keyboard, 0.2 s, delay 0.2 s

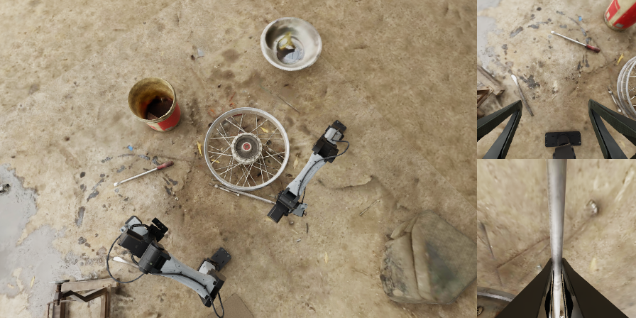R 211 1429 140, 5 100 -2, -32 0 -95, 14. L -350 1153 13, -35 87 35, 69 -2 72, 98. Camera 1465, 0 97 25, 100 0 0

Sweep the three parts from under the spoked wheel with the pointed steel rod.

R> f1 s10 q1 x6
